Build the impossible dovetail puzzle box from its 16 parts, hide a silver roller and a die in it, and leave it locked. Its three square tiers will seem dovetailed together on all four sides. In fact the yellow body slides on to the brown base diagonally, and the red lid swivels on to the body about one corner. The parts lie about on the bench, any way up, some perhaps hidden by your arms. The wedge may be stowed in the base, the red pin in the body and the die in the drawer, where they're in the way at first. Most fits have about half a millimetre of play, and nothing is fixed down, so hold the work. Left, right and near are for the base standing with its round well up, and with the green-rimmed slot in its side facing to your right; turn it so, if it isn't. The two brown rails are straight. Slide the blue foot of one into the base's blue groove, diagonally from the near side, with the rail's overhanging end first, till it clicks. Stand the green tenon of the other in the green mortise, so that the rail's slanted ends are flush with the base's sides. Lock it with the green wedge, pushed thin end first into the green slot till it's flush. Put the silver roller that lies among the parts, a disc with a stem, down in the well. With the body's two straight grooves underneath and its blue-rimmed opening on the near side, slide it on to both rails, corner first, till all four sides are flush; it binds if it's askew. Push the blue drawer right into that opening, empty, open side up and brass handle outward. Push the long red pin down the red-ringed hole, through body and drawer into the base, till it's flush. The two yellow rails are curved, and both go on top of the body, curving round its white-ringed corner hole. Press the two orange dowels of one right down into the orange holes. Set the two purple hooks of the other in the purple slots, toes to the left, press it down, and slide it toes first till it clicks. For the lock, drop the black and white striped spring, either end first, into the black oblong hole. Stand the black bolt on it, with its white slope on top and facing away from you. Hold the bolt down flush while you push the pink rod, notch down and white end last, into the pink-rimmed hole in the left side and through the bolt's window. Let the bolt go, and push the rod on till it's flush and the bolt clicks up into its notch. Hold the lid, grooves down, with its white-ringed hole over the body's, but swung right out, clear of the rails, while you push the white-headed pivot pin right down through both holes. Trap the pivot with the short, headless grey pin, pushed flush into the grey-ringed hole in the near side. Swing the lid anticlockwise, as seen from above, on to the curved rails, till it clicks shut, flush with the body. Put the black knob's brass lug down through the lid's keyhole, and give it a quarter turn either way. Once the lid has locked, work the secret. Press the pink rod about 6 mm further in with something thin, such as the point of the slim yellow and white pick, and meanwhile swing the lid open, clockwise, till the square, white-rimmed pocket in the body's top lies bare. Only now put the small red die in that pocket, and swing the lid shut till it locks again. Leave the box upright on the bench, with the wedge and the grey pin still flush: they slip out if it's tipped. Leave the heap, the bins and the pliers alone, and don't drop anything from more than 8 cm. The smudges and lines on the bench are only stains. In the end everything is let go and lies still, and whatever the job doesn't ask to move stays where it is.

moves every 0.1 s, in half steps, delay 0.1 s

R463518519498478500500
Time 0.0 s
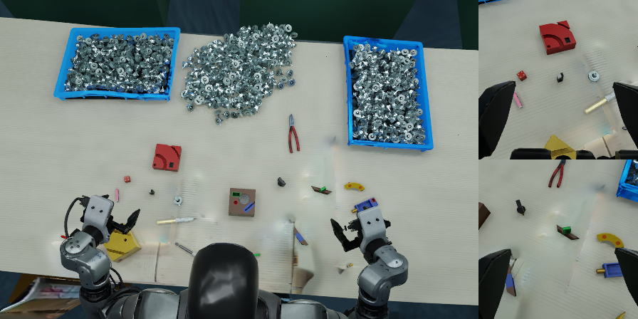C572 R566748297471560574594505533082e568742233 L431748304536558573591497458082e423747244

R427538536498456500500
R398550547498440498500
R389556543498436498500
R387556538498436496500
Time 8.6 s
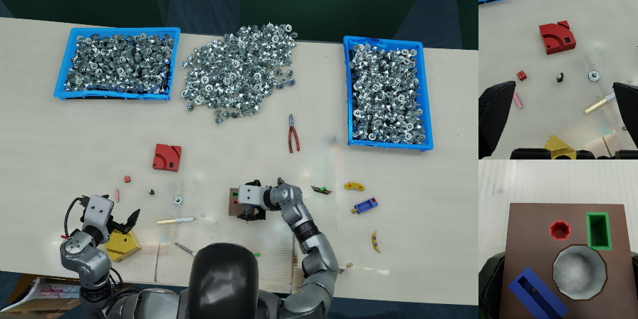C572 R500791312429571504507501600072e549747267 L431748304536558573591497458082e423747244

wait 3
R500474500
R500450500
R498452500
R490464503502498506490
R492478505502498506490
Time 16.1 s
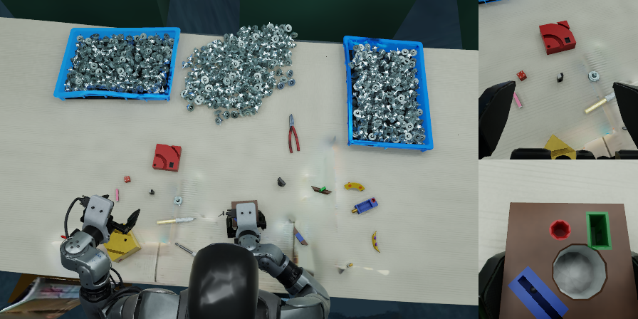C572 R505791306495571571600501505072e544758249 L431748304536558573591497458082e423747244

R504506498
R504508498
R504506498
R504506498
R504506498
R504506498
R504508498
R504506498
R504506498
R504506498
R504506498
R504506498
R504506498
R504506498
R502504496
R502500496
R502500496498500498514
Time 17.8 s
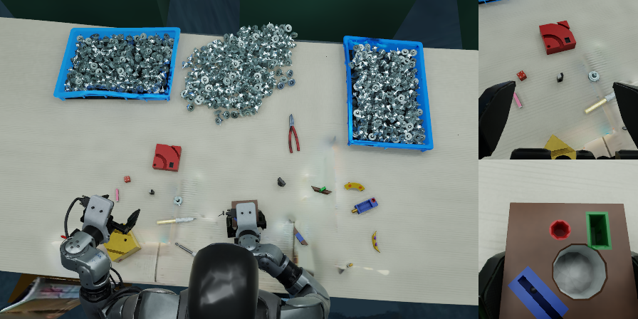C572 R505791306495570571600501505072e544758249 L431748304536558573591497458082e423747244

R502502496498500498511
R502500496498500500509
hold
hold
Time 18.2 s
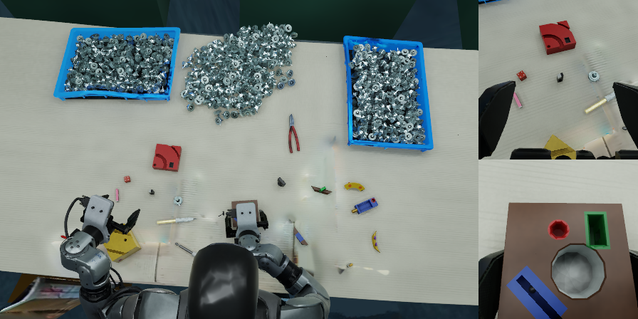C572 R505791306496570571600500505081e544758249 L431748304536558573591497458082e423747244

hold
hold
R501490486
R502478474
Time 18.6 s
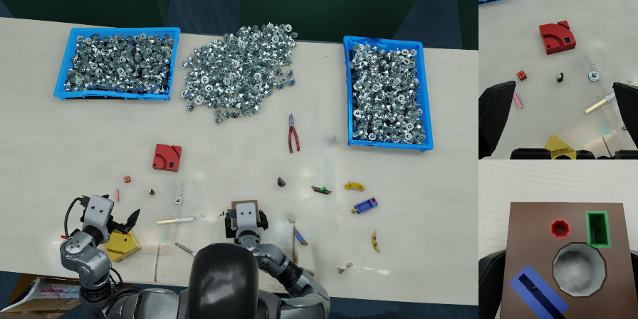C572 R505790306495571571600501506081e544758248 L431748304536558573591497458082e423747244

R501468466
R501462464
R501460462
R501460460
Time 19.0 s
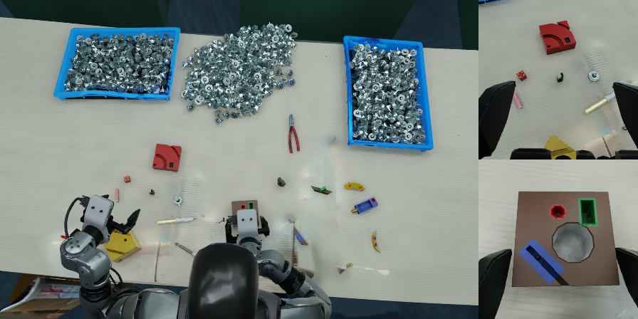C572 R505785300496571570600501505081e545758246 L431748304536558573591497458082e423747244

R500474474
R499486488
R500498496
hold
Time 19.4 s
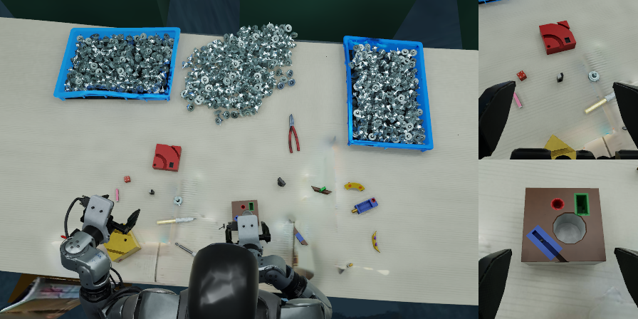C572 R506781296495571571600501505081e545758244 L431748304536558573591497458082e423747244

hold
hold
R540488497501500508460
R582474493504502518460
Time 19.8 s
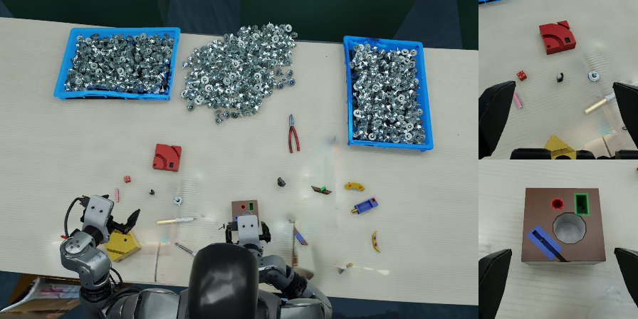C572 R506781296495571570600502505075e547757242 L431748304536558573591497458082e423747244

R610470493514500521466
R606470497524494522485
R608472497533482513495
R612468499543472506500
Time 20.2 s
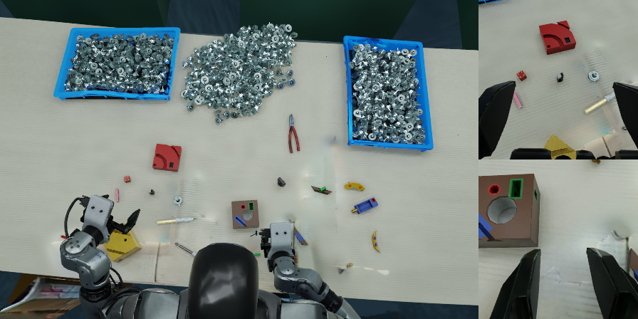C572 R525780291487569572599511507035e563745229 L431748304536558573591497458082e423747244

R601476485544454498500
R596486474543440490500
R571506466533440487500
R553524457521446486500
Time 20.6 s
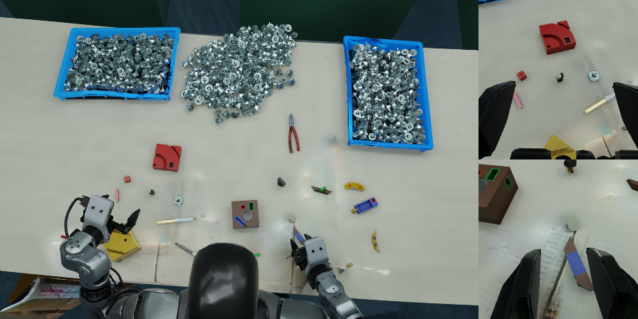C572 R542779286466553578594509534035e569728214 L431748304536558573591497458082e423747244

R533530463511460489500
R527528466503472490500
R518520474499484494500
R514516481499490494500
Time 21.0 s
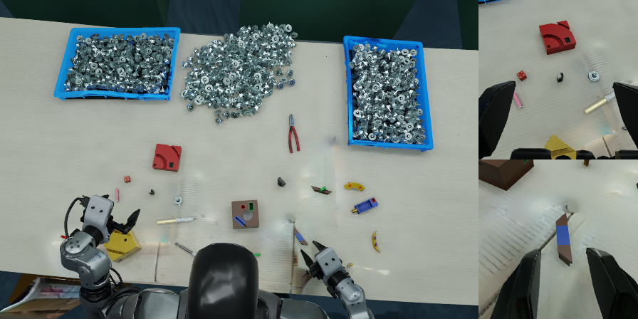C572 R547783281451549572583502555035e569728213 L431748304536558573591497458082e423747244

R511510491
R509506493
R508504495
R508504495
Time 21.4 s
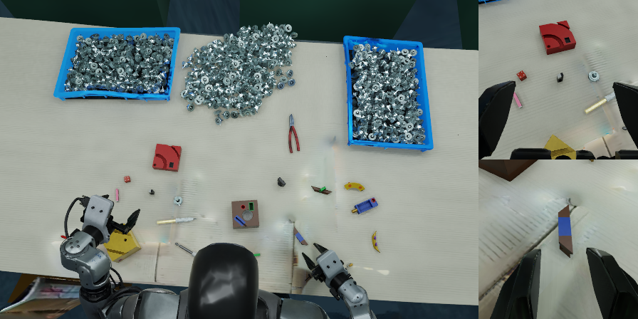C572 R547784280450549571582500558035e569728213 L431748304536558573591497458082e423747244

R508504495
R508504495
R508504495
R508504495
R506504496
R504502498
hold
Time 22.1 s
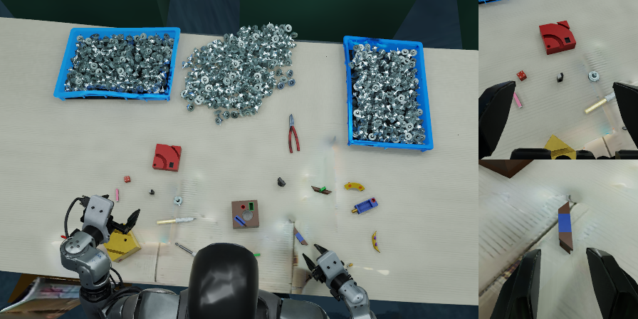C572 R548785279450550571582500558035e569728213 L431748304536558573591497458082e423747244

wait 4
R497508510
R492514521
R488520521498498498500
R489520515
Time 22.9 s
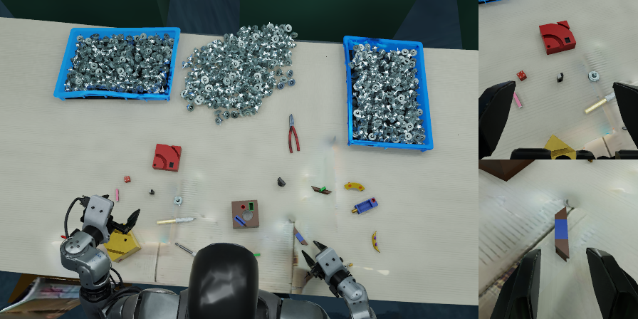C572 R547785282450549571581499558035e569730215 L431748304536558573591497458082e423747244

R489516511
R491514509
R493512507
R493510507
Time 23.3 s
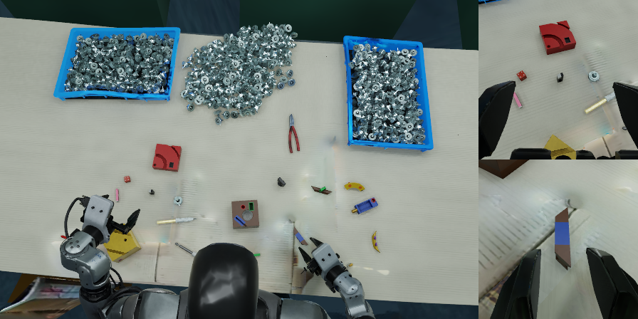C572 R546787284449551570581499559035e569732217 L431748304536558573591497458082e423747244

R493510509
R491510509
R493510507
R494506502
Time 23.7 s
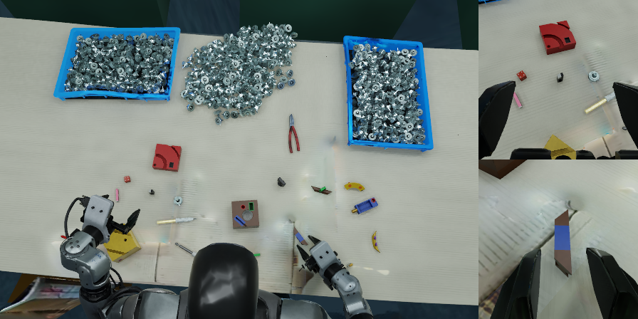C572 R545789286450551570581499559035e568734218 L431748304536558573591497458082e423747244

R496504500
R496502500
R496502500
hold
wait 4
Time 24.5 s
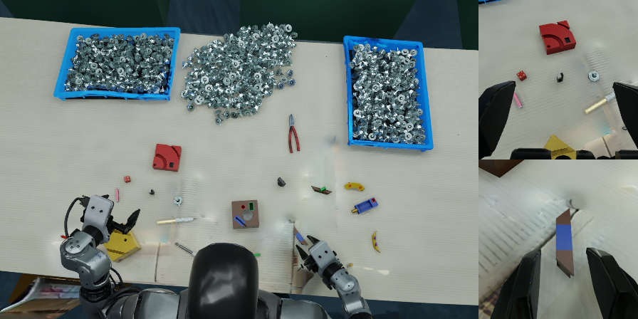C572 R544789286450551570581499559035e568734218 L431748304536558573591497458082e423747244

hold
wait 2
R500500500500500500465
R500500500500500500465
R500500500500500500479
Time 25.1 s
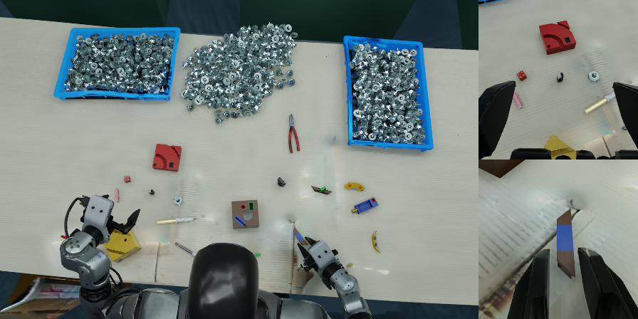C572 R544789286450551570581500559017e568734218 L431748304536558573591497458082e423747244

R500500500500500500488
R500500500500500500488
R500500500500500500488
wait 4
R496476502 L529524516496522504500
R494452502 L561546531493544509500
R465442511500494504490 L587564537493560509500
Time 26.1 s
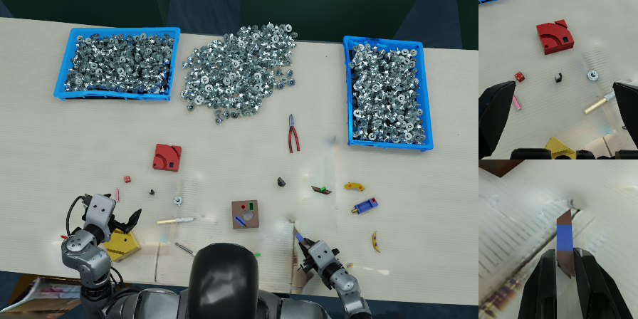C572 R544788285450552569581499559013e569734218 L433750306540560570588498452082e424747245

R438448521503492508490 L595568534495564506500
R406464522501484508490 L602566525498562502500e508506519
R387474516499480506490 L604562519502560500500e508504521
R378482508496476502490 L609558507503558494500
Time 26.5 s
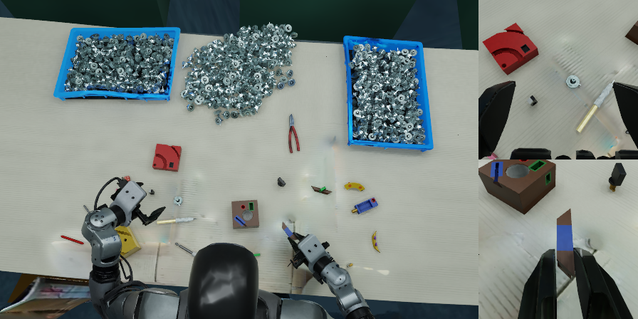C572 R533780289444550566577501564013e571731221 L449761311559563551566499425082e426749249

R378486500496474500490 L611554503507556489500
R405502492496478498490 L612554493507552487500
R433516488496484498490 L609554485509550487500
R467518489496492498490 L606552475509546485500
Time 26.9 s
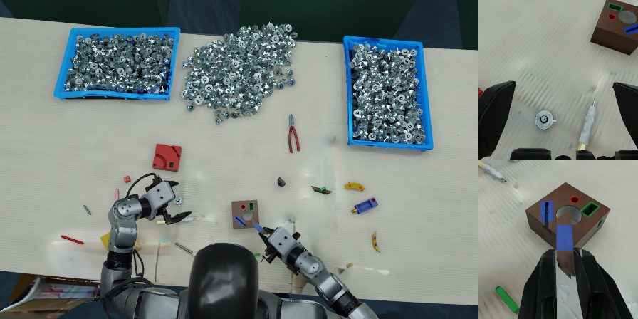C572 R514778291435550558568502574013e570737228 L467771311576557531539498408082e430752253

R483508493 L604550469508546481500
R496504496 L589542464508538481500
R496498500 L573536464508530481500
R496496500 L552524472507522485500
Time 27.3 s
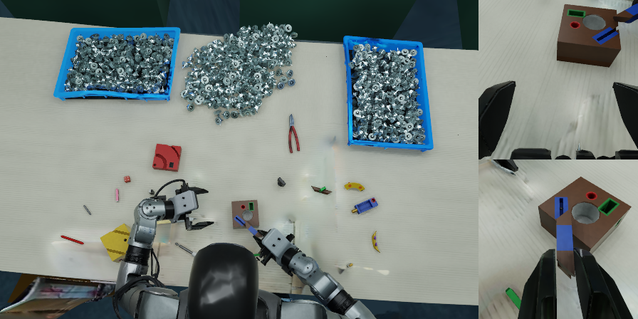C572 R512780289435551556566503575013e569739229 L483780306587548514517499401082e436757254

R496496500 L540516479505516488500
R496496500 L525508488503510494500
R496496500 L519500492503508494500e498498504
R496496500 L512498497504504496500e494496504
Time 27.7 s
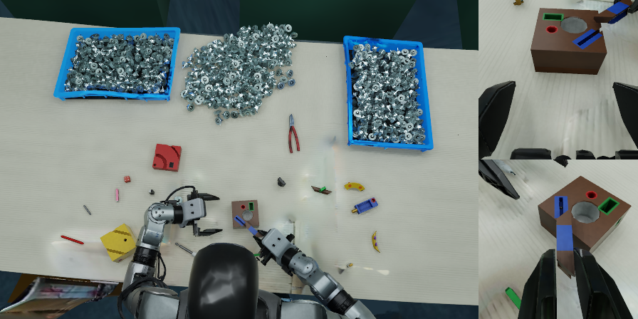C572 R512780289435551556566503575013e569739229 L489784303590543508509500400082e439759253

R496496500 L512492499
R496496500 L512490501
R496496500 L508492499
R496494500 L506492499
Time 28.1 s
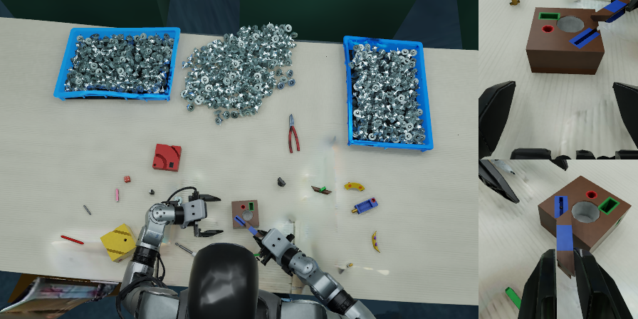C572 R512780289435551556566503575013e569739229 L489784302590542507508500400082e438758253

R496496500 L506490499
R496496500 L506492501
R496496500 L508492501
R496494500 L508492501
R496494500 L508492501
R496496500 L508492501
R498496500 L508492501
R498496500 L508490501
R498496500 L506490501
R498496500 L506492501
L506492501
L506492499
L506492501
L506492501
L504494502
L504494500
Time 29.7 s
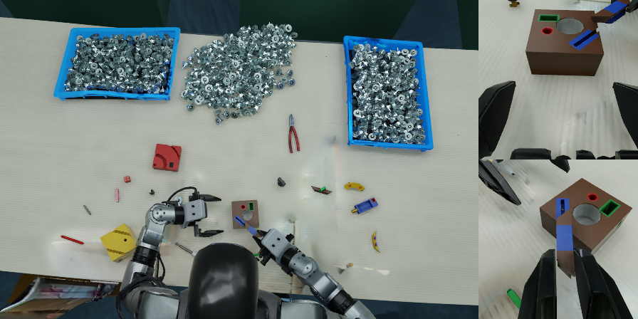C572 R511780289434551556566503575013e569739229 L489784302590542507507500400082e438758253

L504494500
L504494502
L504494502
L504494502
L520500502
L534506503
L538512501
L526512500
L520508500
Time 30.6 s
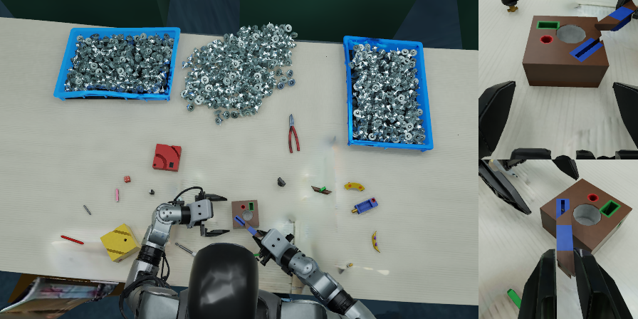C572 R511780289434551556566502575013e569739229 L494785303591541507507500400082e441759254

L516506501
L516506501
L516504501
L516504503
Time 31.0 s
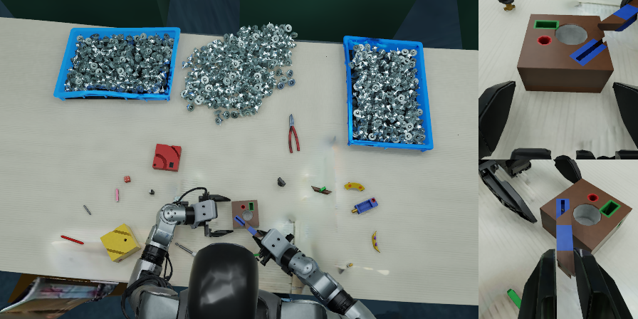C572 R511780289434551556566502575013e569739229 L496786303591541507507500400082e442760255

L516504501
L516504501
L518504500
L514502501
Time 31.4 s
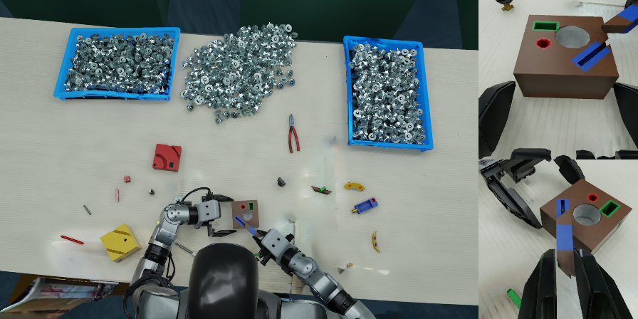C572 R511780289434551556566502575013e569739229 L498787303591541507508500400082e443760255

L510500501
L506498499
L506498499
L506498499
L504498500
L504498500
L504498500
L504498500
L504498500
L504496500
L504498500
L504496500
L506496499
L506496499
L504496500
L504496500
L506496499
L504496500
L506496499
L506496499
L504496500
L504496500
L506496499
L506496499
L506496499
L508496499502502498500
L510494499504502496500
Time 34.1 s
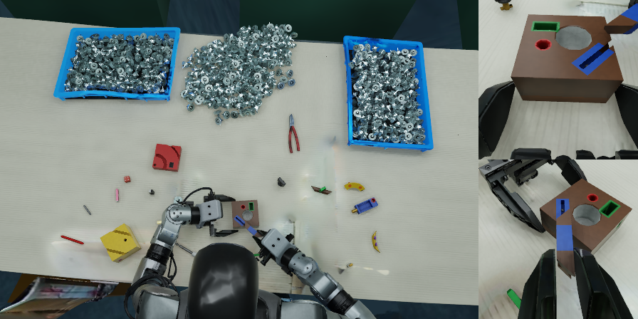C572 R511780289434551556566502575013e569739229 L500788303591541507508500400082e444760255

L506494501504502496460
L504496502502500498460
L502498500500500500460
L502498500500500500460
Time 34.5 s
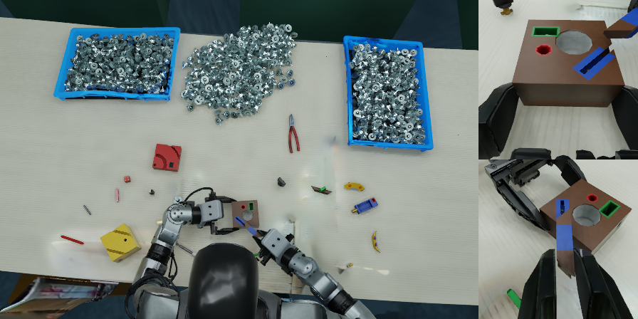C572 R511780289434551556566502575013e569739229 L500788303591540507507501400072e444760256

L502498500500502498460
hold
hold
hold
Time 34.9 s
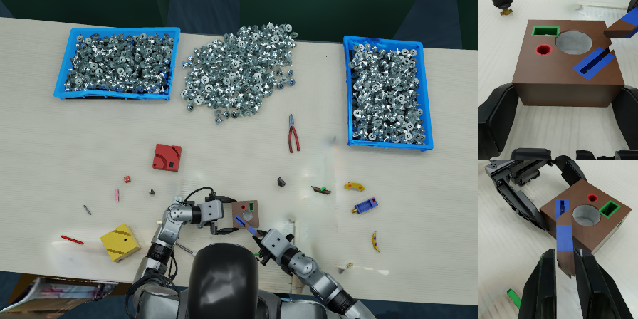C572 R511780289434551556566502575013e569739229 L500788303591540507507501400072e444760256

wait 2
R500504502
R500508504502502498490
R502512504
R500514504
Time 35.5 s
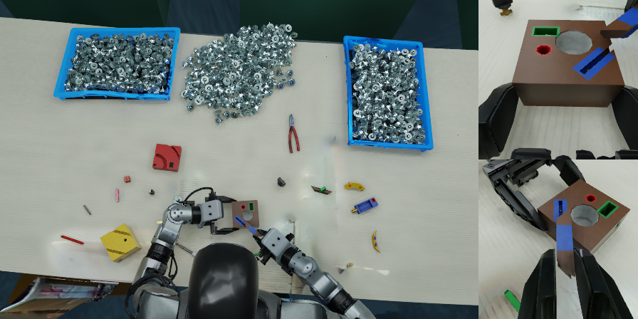C572 R511780290435551556566502575013e569740230 L500788303592540507507501400072e444760256

R500510502
R498506500
R498504498
R498504498
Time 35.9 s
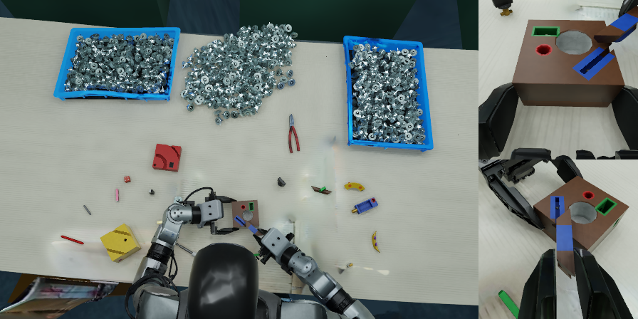C572 R512781291435551557566501575013e569740230 L500787303592540507507501400072e444760256

R498504498
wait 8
R498500502
R498502502
R494502504
R494504504
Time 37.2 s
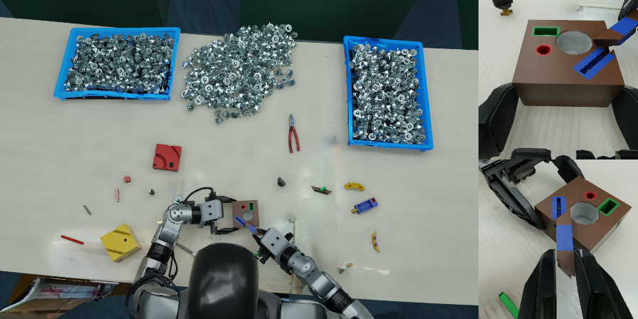C572 R511782291435550557566501575013e568741230 L500787303592540507507501400072e444760256

R492504505
R495502506
R495502506
R494502504
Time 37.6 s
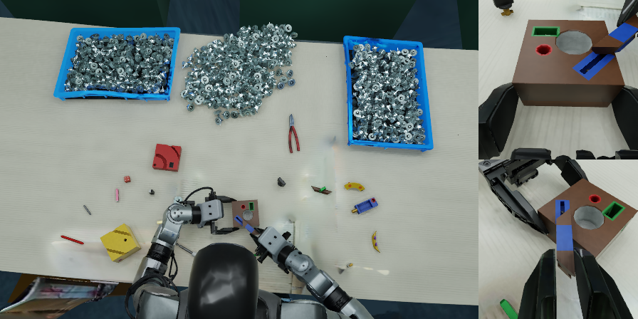C572 R509782291434550556566501575013e568742231 L500787303592540507507501400072e445760256

R494500504
R494500504
R494500504
R494500504
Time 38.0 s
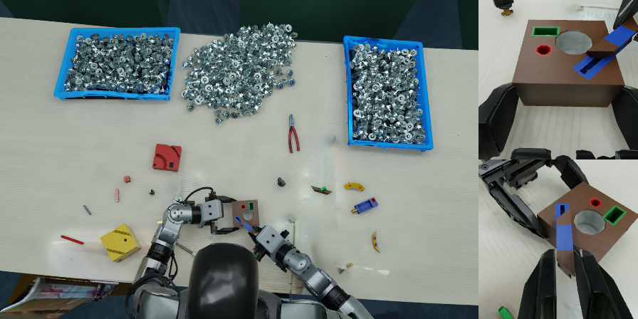C572 R508782292435551556566501575013e567743232 L500787303592540507507501400072e445760256

R496500502
hold
hold
hold
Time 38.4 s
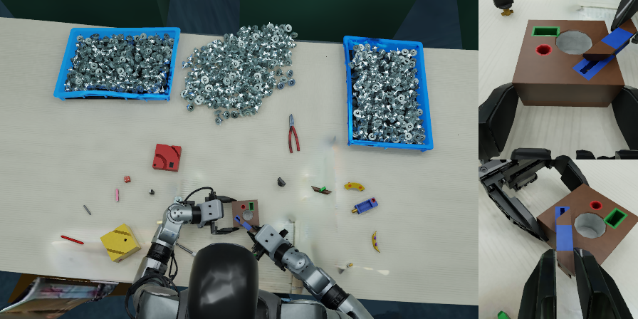C572 R508782293435551557566501575013e567744233 L500787303592540507507501400072e445760256

R496500502500500500507
R493500507
R491500509
R491500509
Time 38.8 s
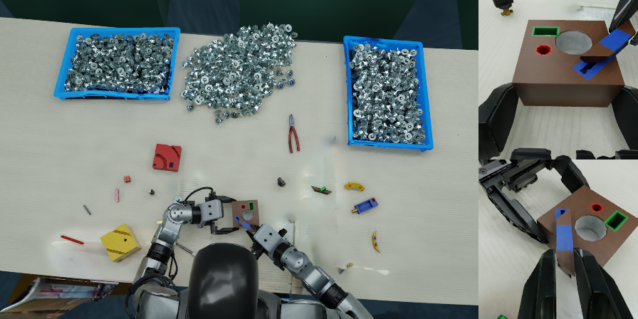C572 R507782294435551557566500575013e566744234 L500788304591540507508501400072e444760256

R491500509 L502500498
R489500509 L504500496
R487500511 L505500494
R487500511 L505500494
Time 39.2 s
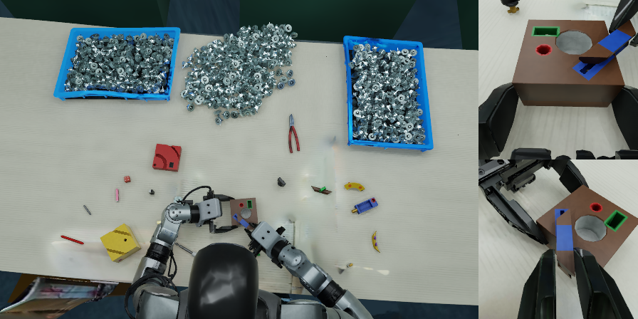C572 R506782295436551557566500575013e566745235 L499788305591540509510502400072e444760256

R500500500500500500500 L507500489
R500500500 L511500487
L511500485500506500490
L509500487
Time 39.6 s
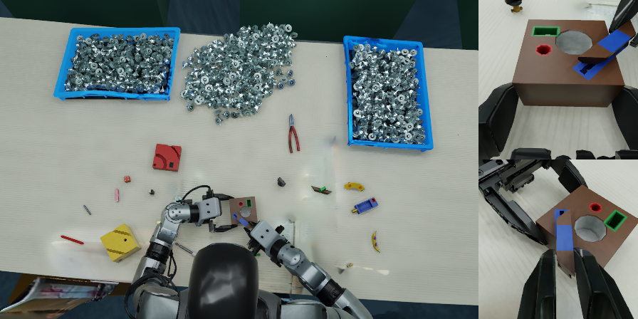C572 R506782296436551557566499575013e565746236 L499787305591540510510502401072e444760256

L509500487
L509500487
L509500487500506498490
R496500502504500498500 L509500487500506498490
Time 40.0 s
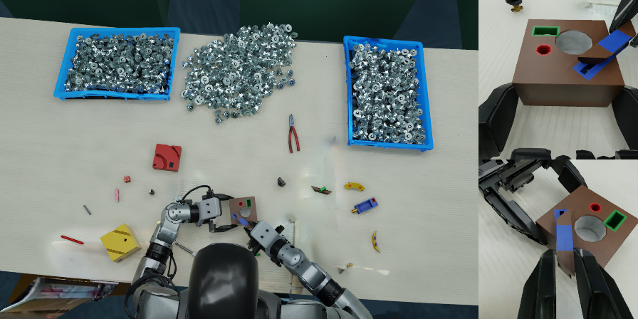C572 R506782296436551557566499575013e565746236 L499787305591541511511502401072e444760256

R494498504509500493500 L509500487500506498490
R492498505513500491500 L509500487500506498490
R493498507515500489500 L509500487500506498490
R491498509509500493500 L511500487500506498490
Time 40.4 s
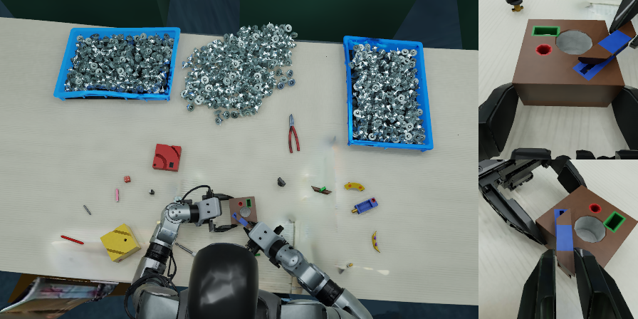C572 R505782296438551559566493575013e565746236 L499787305591541511511502401072e444760256

R487498511506498496500 L511500487498506498490
R485498511 L513500485498506498490
R483498511 L512500481498508498490
R481498512 L516500479498510496490
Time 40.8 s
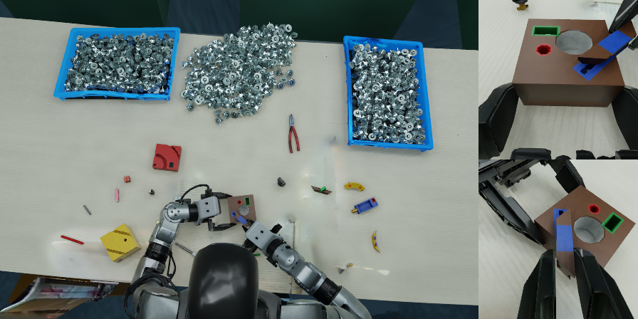C572 R505782297440552561566488575013e564747238 L498787307590542513513503401072e444760256

R500500500500500500500 L518500476498510496490
R500500500 L522500474496512496490
R500498498 L522500472496512496490
L518502474496510496490
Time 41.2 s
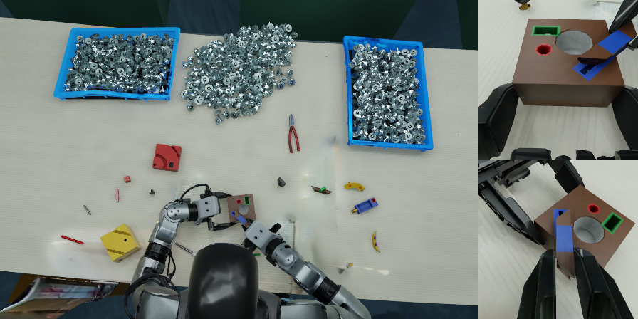C572 R504782298440552561566488574013e564747238 L498787307590542513513503401072e444760256

L518500476498510496490
R500494500500500500490 L518500476498510496490
R504492496 L518500476498510496490
R502492496500500502514 L518500476498510496490
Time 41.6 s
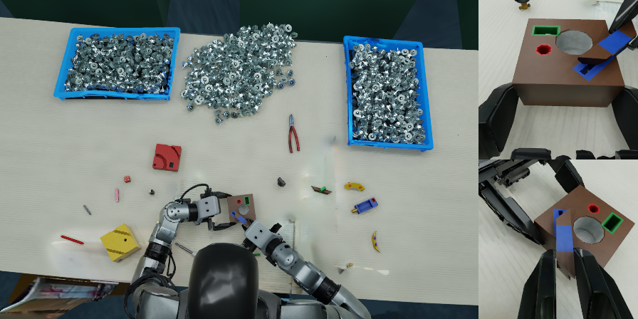C572 R505782297441552561566487574013e564747238 L498787307590542513513503401072e444760256

R498492500500500504510 L514500479498510496490
R496494502502500502507 L511500483498508496490
R498496504
R500496504
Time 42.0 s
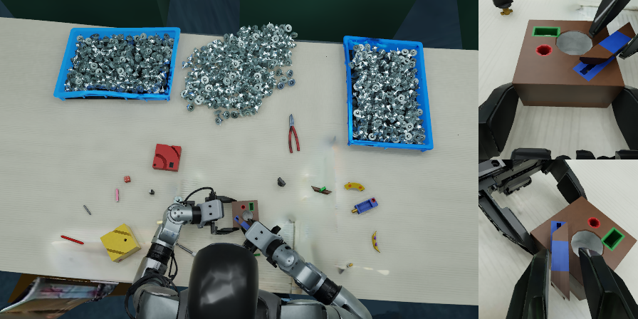C572 R505782297440553561565488575022e565746238 L500787303591540507507501400072e444760256

R498496504
R497496506
R493496509
R495496508502500500478
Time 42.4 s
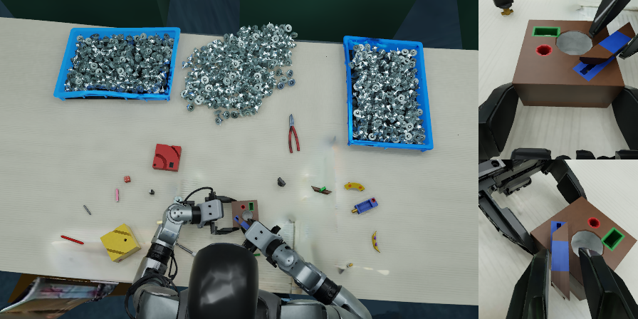C572 R504782297440553561565488575022e564747238 L500787303591540507507501400072e444760256

R497498506502500500478
R503496508502502500488 L502500496
R503496508502502500488 L504502496
R503498508502502500488 L502502496
R503498508 L502502496
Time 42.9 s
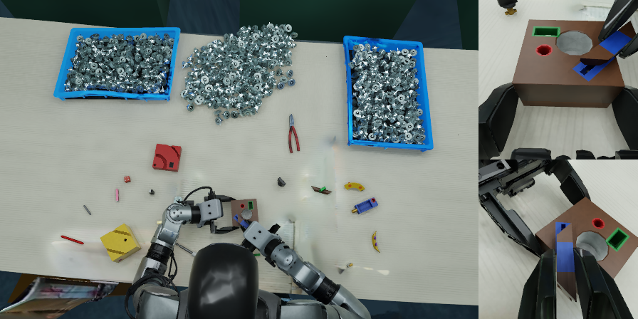C572 R503782297440553560565489575013e564747238 L500787304591540508508502400072e444760256

R503496508 L502500496
R503496508
R503496508 L502500496
R503496508 L502502496
R503498508 L502500496
R503496508
R503496508
R501498508496502504507
R501498508493502509500
R499498510489502511500
